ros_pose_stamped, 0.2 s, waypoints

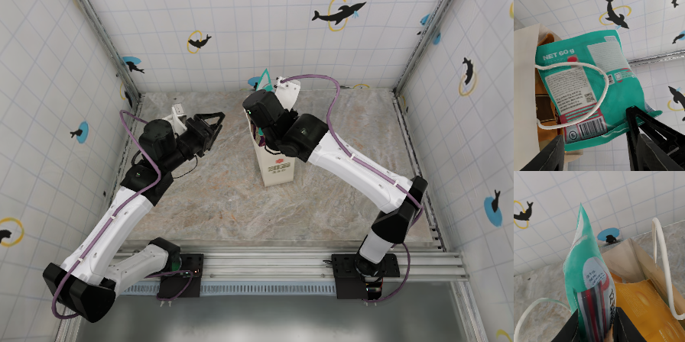R 349 -15 372, 90 6 -42, -11 -92 -36, 17. L 298 122 364, 77 -62 -16, -4 -29 96, 44. Camera -174 0 943, 49 3 -87, 1 -100 -3
right_pose: {position: {x: 0.3494, y: -0.0146, z: 0.3718}, orientation: {x: -0.831, y: 0.146, z: -0.522, w: 0.128}}
right_gripper: {position: 0.0170}
left_pose: {position: {x: 0.2983, y: 0.1225, z: 0.3644}, orientation: {x: 0.723, y: 0.238, z: 0.351, w: 0.545}}
left_gripper: {position: 0.0437}

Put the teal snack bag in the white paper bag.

right_pose: {position: {x: 0.3458, y: -0.0057, z: 0.3424}, orientation: {x: -0.840, y: 0.119, z: -0.520, w: 0.099}}
right_gripper: {position: 0.0141}
left_pose: {position: {x: 0.2982, y: 0.1224, z: 0.3644}, orientation: {x: 0.724, y: 0.238, z: 0.350, w: 0.544}}
left_gripper: {position: 0.0439}
